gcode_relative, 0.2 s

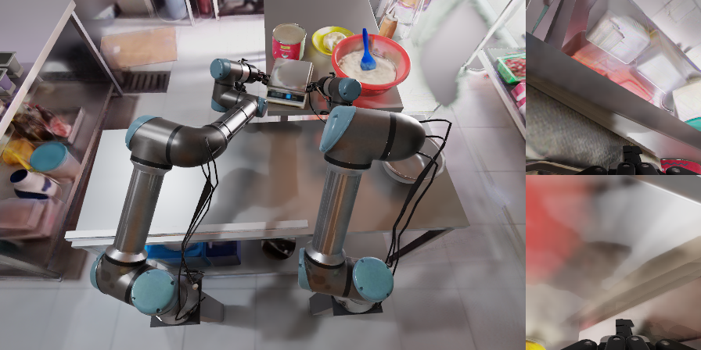R 833 -258 131, 75 25 -62, -32 95 0, 0. L 895 -62 130, 50 -60 -62, 77 64 0, 0. Camera -113 -4 1056, 48 -1 -88, -5 -100 -2

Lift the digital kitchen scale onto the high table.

T1 G91 G1 X0.5 Y-0.8 Z-1.2
T2 G91 G1 X0.0 Y-1.1 Z-1.3 A0.0 B0.0 C0.0 S0.5
